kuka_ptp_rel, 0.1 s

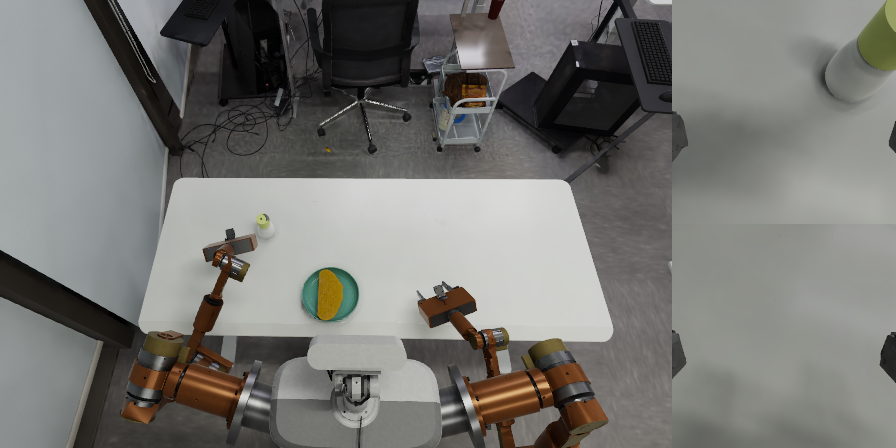R joints 84 -98 -86 -123 13 59 -14, 367 -264 89, 75 25 -62, 35 -93 5, 84. L joints 61 95 -80 -112 11 100 -39, 515 402 138, 60 8 -80, 23 -97 8, 84. Camera -120 17 1411, 49 3 -87, 2 -100 -2

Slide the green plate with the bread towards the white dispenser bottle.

R: PTP_REL {A1 0.58, A2 0.32, A3 -0.69, A4 -0.01, A5 -0.26, A6 0.58, A7 0.28}
L: PTP_REL {A1 -0.99, A2 0.12, A3 -0.16, A4 0.65, A5 -0.39, A6 0.56, A7 -0.17}
